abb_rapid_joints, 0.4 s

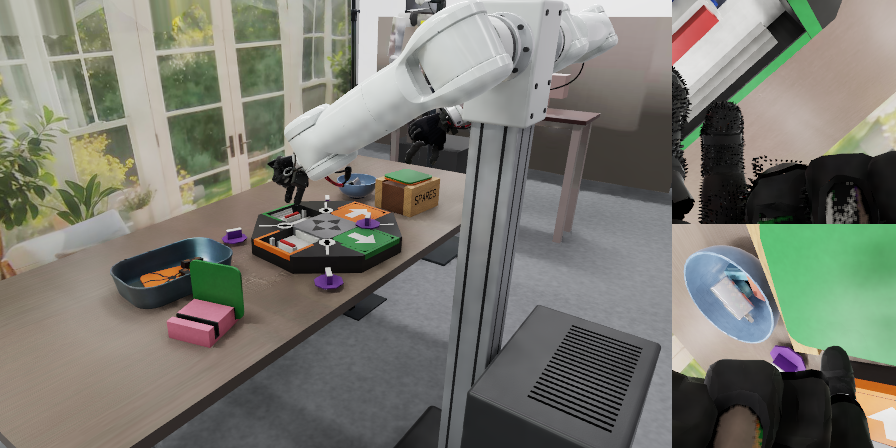R joints -36 6 2 -104 -62 -17 -19, 372 -392 153, 1 -1 -100, -83 -55 0, 50, tips -22 -124 198, -6 -174 197, 0 -131 118, 8 -123 102, 20 -127 101. L joints 33 -80 -6 -63 57 25 -30, 573 -36 78, -1 -1 -100, 99 -11 -1, 19, tips -25 146 188, -11 161 180, -19 132 96, -3 134 89, 8 132 78. Camera -325 938 550, 56 -73 -38, -79 -61 0
T_ROB_R: MoveAbsJ [-35.8,6.3,1.7,-103.6,-61.9,-17.2,-19.2], vmax, fine, tool0;
T_ROB_R: g_MoveTo 49.7;
T_ROB_R: Set_thumb [-21.6,-123.9,197.9];
T_ROB_R: Set_index [-5.6,-174.3,196.6];
T_ROB_R: Set_middle [0.3,-131.3,118.4];
T_ROB_R: Set_ring [8.3,-123.1,102.3];
T_ROB_R: Set_little [20.1,-126.9,100.8];
T_ROB_L: MoveAbsJ [33.5,-80.2,-5.7,-63.1,57.2,25.3,-30.4], vmax, fine, tool0;
T_ROB_L: g_MoveTo 18.9;
T_ROB_L: Set_thumb [-25.5,145.9,188.5];
T_ROB_L: Set_index [-10.6,161.0,180.3];
T_ROB_L: Set_middle [-18.5,132.3,96.2];
T_ROB_L: Set_ring [-3.4,133.8,88.8];
T_ROB_L: Set_little [8.5,132.0,77.6];

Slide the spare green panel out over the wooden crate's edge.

T_ROB_R: MoveAbsJ [-37.0,7.3,0.2,-103.4,-63.4,-15.7,-21.8], vmax, fine, tool0;
T_ROB_R: g_MoveTo 51.6;
T_ROB_R: Set_thumb [-21.4,-124.1,197.9];
T_ROB_R: Set_index [-5.3,-173.8,196.4];
T_ROB_R: Set_ring [8.4,-123.1,102.4];
T_ROB_R: Set_little [20.2,-126.9,100.9];
T_ROB_L: g_MoveTo 19.8;
T_ROB_L: Set_thumb [-25.3,145.8,188.5];
T_ROB_L: Set_index [-10.5,160.9,180.2];
T_ROB_L: Set_middle [-18.6,132.3,96.1];
